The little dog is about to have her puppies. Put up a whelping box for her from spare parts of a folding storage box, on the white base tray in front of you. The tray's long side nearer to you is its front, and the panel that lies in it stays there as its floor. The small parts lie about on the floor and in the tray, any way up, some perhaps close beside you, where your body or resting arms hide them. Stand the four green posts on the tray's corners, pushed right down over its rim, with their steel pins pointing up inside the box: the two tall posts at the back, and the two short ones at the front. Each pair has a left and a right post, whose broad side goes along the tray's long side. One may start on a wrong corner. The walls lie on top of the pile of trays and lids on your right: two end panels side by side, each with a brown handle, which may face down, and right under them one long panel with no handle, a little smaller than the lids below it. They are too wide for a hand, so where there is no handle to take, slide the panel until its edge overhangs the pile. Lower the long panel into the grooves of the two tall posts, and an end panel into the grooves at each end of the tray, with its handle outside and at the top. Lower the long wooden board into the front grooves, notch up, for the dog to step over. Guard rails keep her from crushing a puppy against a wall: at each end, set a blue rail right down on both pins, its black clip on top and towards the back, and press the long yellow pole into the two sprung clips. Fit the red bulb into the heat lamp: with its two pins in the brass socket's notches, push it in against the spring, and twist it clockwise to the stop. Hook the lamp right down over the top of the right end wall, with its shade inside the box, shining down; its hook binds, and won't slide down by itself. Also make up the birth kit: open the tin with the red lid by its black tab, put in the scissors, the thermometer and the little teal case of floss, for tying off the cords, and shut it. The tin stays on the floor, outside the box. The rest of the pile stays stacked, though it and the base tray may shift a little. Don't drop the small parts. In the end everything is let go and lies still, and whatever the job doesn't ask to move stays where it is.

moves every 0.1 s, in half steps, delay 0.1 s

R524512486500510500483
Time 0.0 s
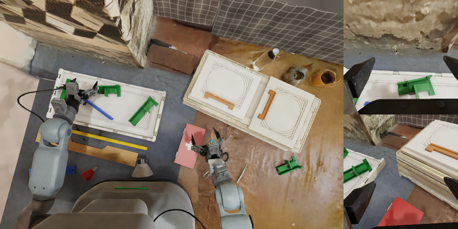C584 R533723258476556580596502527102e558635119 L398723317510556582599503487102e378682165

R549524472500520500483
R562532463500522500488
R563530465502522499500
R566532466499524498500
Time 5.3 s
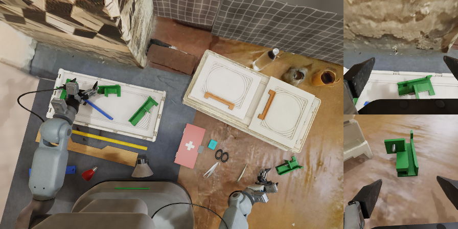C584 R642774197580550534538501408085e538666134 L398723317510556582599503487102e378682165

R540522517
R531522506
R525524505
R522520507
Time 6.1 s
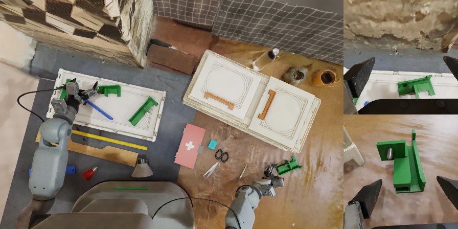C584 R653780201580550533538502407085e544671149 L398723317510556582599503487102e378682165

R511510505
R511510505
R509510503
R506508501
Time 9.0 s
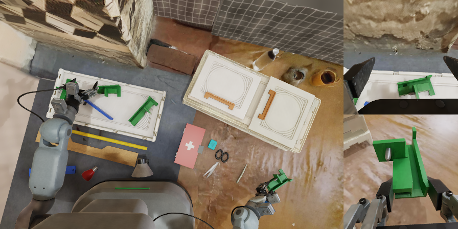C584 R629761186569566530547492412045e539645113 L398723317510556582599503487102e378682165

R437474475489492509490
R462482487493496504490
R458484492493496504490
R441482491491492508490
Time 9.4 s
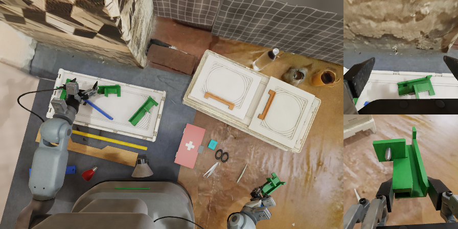C584 R620758182564571528550489414045e537637108 L398723317510556582599503487102e378682165

R430480485489492512490
R458486492494496506490
R456486503494494506490
R440486500488492508490e512464489
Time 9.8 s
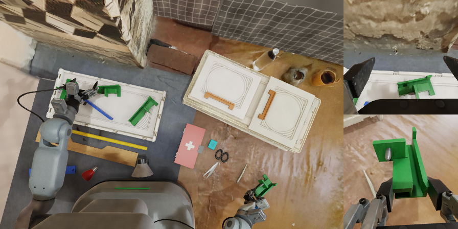C584 R609755179558577526554486417045e536630104 L398723317510556582599503487102e378682165

R427484503488490511490e515458490
R427484513489490512490
R427486517488490511490
R428486522488490511490
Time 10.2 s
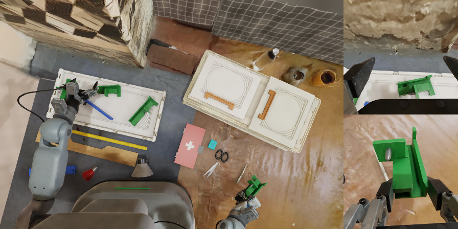C584 R595752179551583521560483422045e538624102 L398723317510556582599503487102e378682165

R453490517493494507490
R455490516493494507490
R442490515489492509490
R426488523489490512490
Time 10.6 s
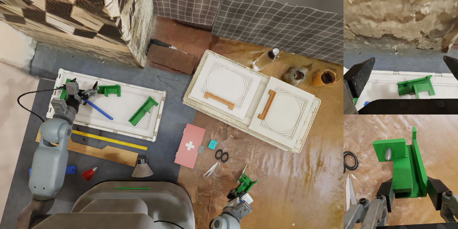C584 R583751181545588517565481426045e539623102 L398723317510556582599503487102e378682165

R453492517493494507490
R455492518494494506490
R442490517489492509490
R425488524489490512490
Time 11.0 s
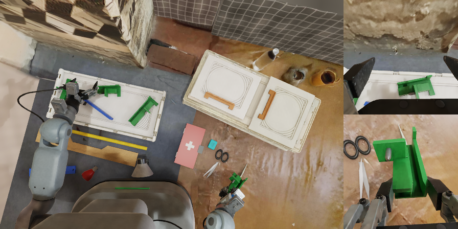C584 R572749183539591512569480431045e540623103 L398723317510556582599503487102e378682165

R454490521494494506490
R453492519494494509490e534504518
R441492516489492509490e549506527
R429488523488490511490
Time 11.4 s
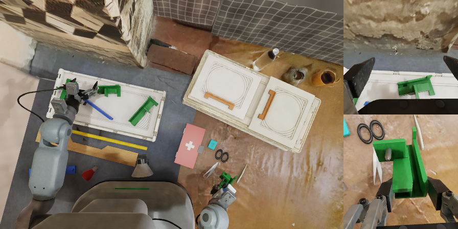C584 R561748185532594507573479435045e544625105 L398723317510556582599503487102e378682165

R452492518494494509490
R454490521496494508490e543508532
R441490516489492509490e558516543
R427488525488488511490
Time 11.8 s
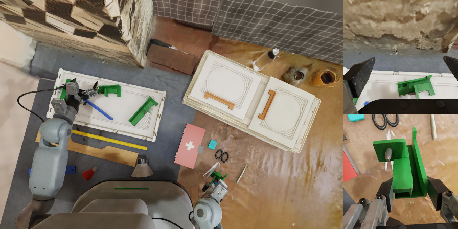C584 R549746187526597501577480440045e551628111 L398723317510556582599503487102e378682165

R455492518494492506490
R454492521496494508490e541518543
R442492515489492509490e552528559
R430488525489488512490
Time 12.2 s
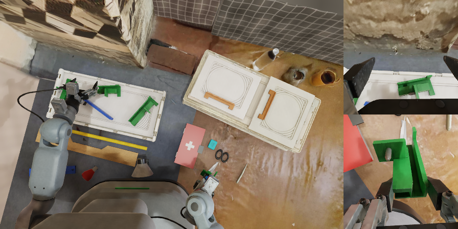C584 R538744190520598495581481445045e557634118 L398723317510556582599503487102e378682165

R453492517493494507490
R456492520494494506490e531528554
R439492517489492509490e538536571
R432490524491490511490
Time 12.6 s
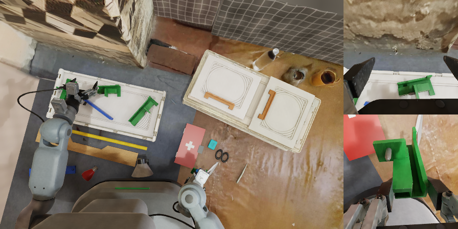C584 R526743192514598488585482451045e563641128 L398723317510556582599503487102e378682165

R457494519496494508490
R458496523493494507490e569506617
R446496527488492508490e604498688
R450496541492488506490
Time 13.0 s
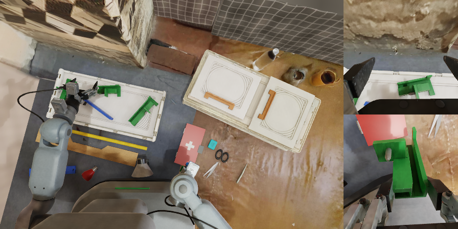C584 R514741195507598481588485455045e570647146 L398723317510556582599503487102e378682165

R446500541491490508490
R448502549491492508490e512512644
R453504553490492507490e499510635
R477504537495494503490
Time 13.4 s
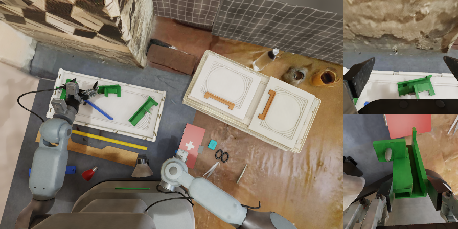C584 R501740203501596473592488462045e577649177 L398723317510556582599503487102e378682165

R475506538495494503490
R458504542490494507490e478514579
R449506561493494507490e472512595
R476506543
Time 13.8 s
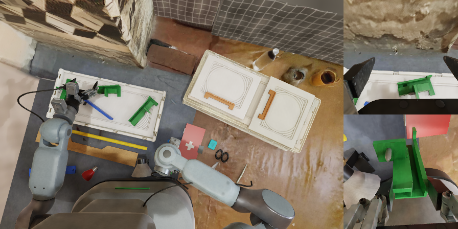C584 R493740210498594467594491467045e574652193 L398723317510556582599503487102e378682165

R473506539495496503490
R462506544490494507490e470510563
R456508563493494507490e464508575
R478508543
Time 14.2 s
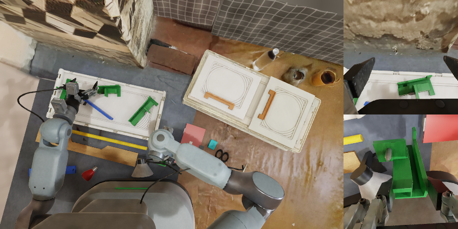C584 R485741218495592462595493471045e568654206 L398723317510556582599503487102e378682165

R475508541495498503490
R465508548490496507490e467496563
R460508563493496507490e462490573
R482510548
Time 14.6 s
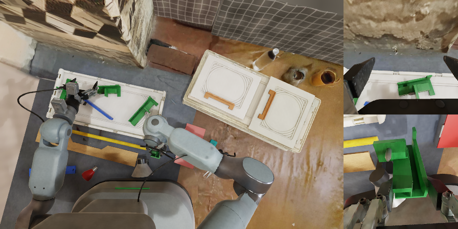C584 R478742227492590457597496474045e562655216 L398723317510556582599503487102e378682165

R483508536497498502490
R480506531495498503490
R481504532497498502490e480482545
R487504528497500502490e486476543
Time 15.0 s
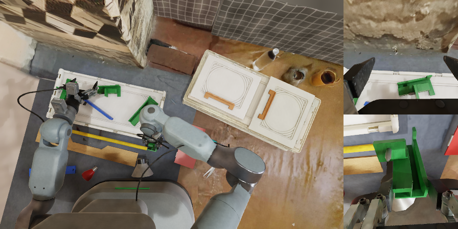C584 R473743233491588454597498476045e556655224 L398723317510556582599503487102e378682165

R493504526498498501490
R493504519
R490502514498500501490
R493502514497500502490e490488521
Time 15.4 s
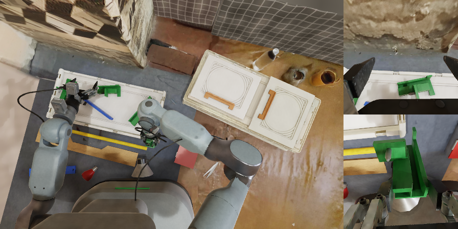C584 R471744237490588453597499477045e554652229 L398723317510556582599503487102e378682165

R491502516e491492518
R493502519
R495502511
R497500507
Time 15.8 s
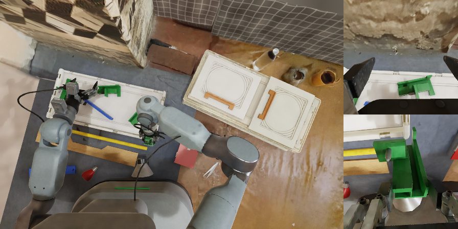C584 R469744239490587451598499478045e552652232 L398723317510556582599503487102e378682165

R501500504
R499498503
R501498504
R501498504
R499500503
hold
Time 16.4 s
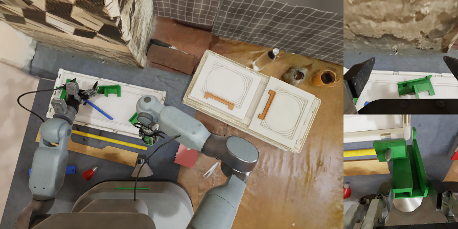C584 R469744240490587452597499478045e551652232 L398723317510556582599503487102e378682165

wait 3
R505506497500498500490
R509512492501498497490
R507524493
R504534495
R495526503e487496513
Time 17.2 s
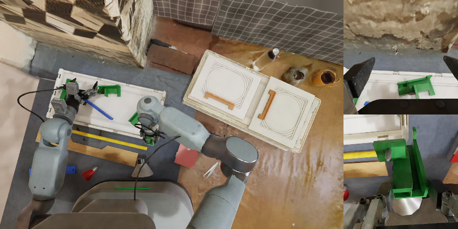C584 R470747240491587452598498478045e551652232 L398723317510556582599503487102e378682165

R488514508e484492520
R491508511
R494512506
R497514502
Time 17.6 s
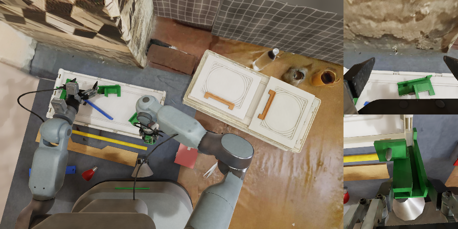C584 R469750241491587451598498478045e549652234 L398723317510556582599503487102e378682165

R495514503
R499514506
R500516507
R501516509
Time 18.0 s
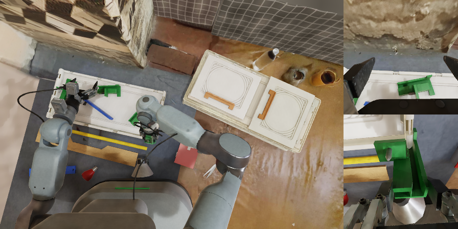C584 R469753241491587451598498479045e547653234 L398723317510556582599503487102e378682165

R503516508
R502516506
R502518503
R502518503
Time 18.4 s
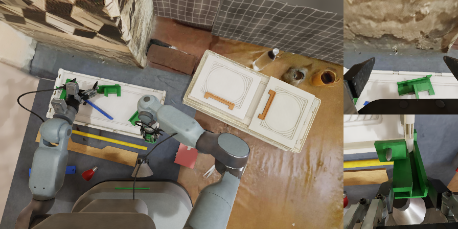C584 R469755242491587451598498478045e546654234 L398723317510556582599503487102e378682165

R501518502
R501512502
R501512502
R501516502
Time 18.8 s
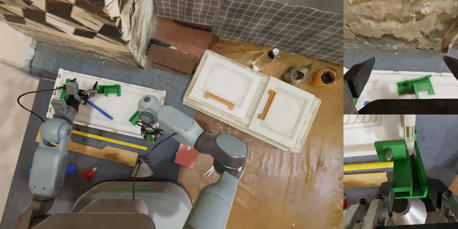C584 R469758242491587451598498478045e546655234 L398723317510556582599503487102e378682165

R501514502
R502512499
R501510494
R502510496
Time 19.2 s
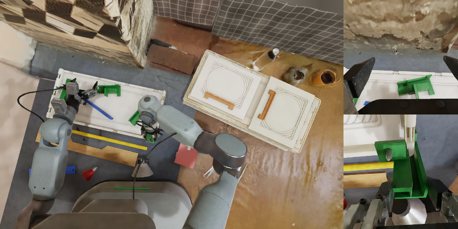C584 R469758242491587451598498479045e545655234 L398723317510556582599503487102e378682165

R502508496
R502506496
R502506496
R501504497
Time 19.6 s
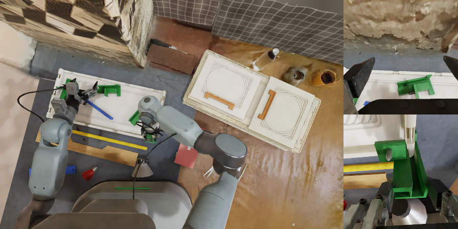C584 R469759242491587452598498479045e545655233 L398723317510556582599503487102e378682165

R501504497
R502504496
R502504496
R501504497
R501504497
R502504496
R502504496
R501504497
R501504497500500500525
R502504496500500500525
R502504496500500500522
R503502501500500500507
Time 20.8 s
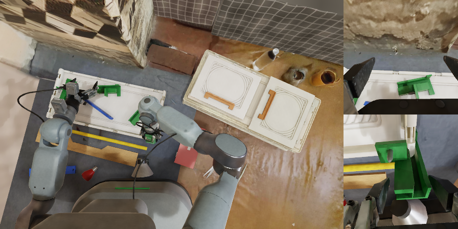C584 R469760241491587452598499478066e545655233 L398723317510556582599503487102e378682165

hold
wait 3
R503476512
R506452527
R502438539
